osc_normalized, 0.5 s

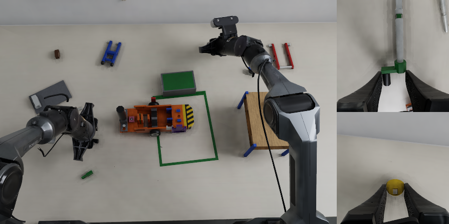R 619 -172 38, 61 27 -74, 27 -95 -13, 30. L 291 229 31, 15 -6 -99, 98 -16 15, 39. Camera 3 3 850, 41 -1 -91, -2 -100 0

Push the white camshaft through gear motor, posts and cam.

[-0.240, 0.118, 0.067, 0.229, 0.364, -0.343, 1.00, 0.008, 0.071, 0.042, 0.086, 0.006, -0.546, 1.00]
